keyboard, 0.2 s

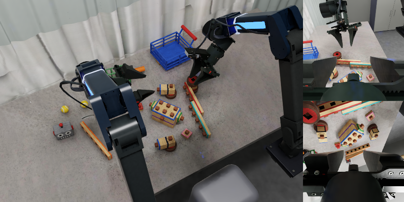R 154 856 726, -55 75 -37, 24 -28 -93, 46. L -18 737 606, 84 37 40, 40 6 -91, 65. Camera 1037, 0 81 59, 100 1 0

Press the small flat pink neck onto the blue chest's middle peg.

R> a6 s24 e3 l7
